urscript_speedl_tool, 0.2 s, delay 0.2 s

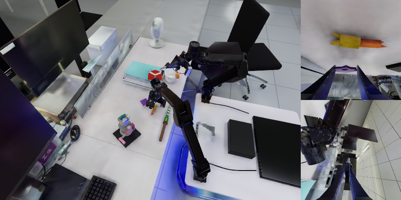R 120 680 797, -81 -1 -58, 12 -98 -16, 10. L -14 980 748, -44 88 16, -26 4 -96, 50. Camera 1023, 0 79 62, 100 0 0

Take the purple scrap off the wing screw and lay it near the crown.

speedl(in_tool([-0.002, 0.000, -0.002, 0.00, 0.00, 0.00]), a=5) # right
rq_move(255) # right
speedl(in_tool([0.014, 0.000, 0.028, 0.00, 0.00, 0.00]), a=5) # left
rq_move(228) # left
